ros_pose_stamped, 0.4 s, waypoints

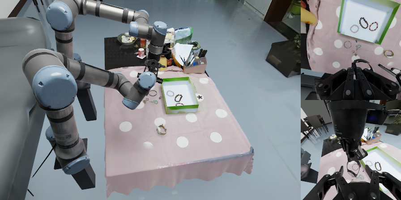R 492 -13 238, 20 77 -61, 92 -37 -16, 76. L 497 41 218, -17 0 -99, 20 -98 -4, 4. Camera 337 -904 996, 12 68 -72, 99 -17 0
right_pose: {position: {x: 0.4925, y: -0.0129, z: 0.2378}, orientation: {x: -0.762, y: -0.473, z: -0.319, w: 0.306}}
right_gripper: {position: 0.0759}
left_pose: {position: {x: 0.4967, y: 0.0410, z: 0.2176}, orientation: {x: -0.991, y: -0.102, z: 0.086, w: 0.009}}
left_gripper: {position: 0.0041}

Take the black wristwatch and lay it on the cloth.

right_pose: {position: {x: 0.4954, y: 0.0072, z: 0.2190}, orientation: {x: -0.780, y: -0.441, z: -0.332, w: 0.293}}
left_pose: {position: {x: 0.4967, y: 0.0410, z: 0.2177}, orientation: {x: -0.991, y: -0.103, z: 0.086, w: 0.009}}
left_gripper: {position: 0.0000}
